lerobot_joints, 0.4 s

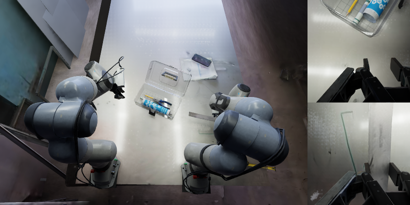R joints -13 -12 -15 -160 -6 142 76, 303 -445 106, -11 6 -99, 98 -15 -12, 37. L joints 4 -9 -6 -151 -36 140 -75, 427 213 160, 5 -38 -92, -98 -19 3, 42. Camera -169 -17 1214, 46 1 -89, 5 -100 1
{"right_j1.pos": -12.8, "right_j2.pos": -11.9, "right_j3.pos": -14.9, "right_j4.pos": -160.3, "right_j5.pos": -6.1, "right_j6.pos": 141.7, "right_j7.pos": 76.3, "right_grip.pos": 43, "left_j1.pos": 3.8, "left_j2.pos": -9.0, "left_j3.pos": -5.9, "left_j4.pos": -150.6, "left_j5.pos": -35.8, "left_j6.pos": 139.7, "left_j7.pos": -75.2, "left_grip.pos": 48}

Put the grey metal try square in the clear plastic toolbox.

{"right_j1.pos": -2.7, "right_j2.pos": -18.0, "right_j3.pos": -2.9, "right_j4.pos": -158.8, "right_j5.pos": 2.6, "right_j6.pos": 130.2, "right_j7.pos": 95.3, "right_grip.pos": 0, "left_j1.pos": 6.7, "left_j2.pos": -17.7, "left_j3.pos": 1.0, "left_j4.pos": -158.1, "left_j5.pos": -44.1, "left_j6.pos": 138.5, "left_j7.pos": -68.6, "left_grip.pos": 57}
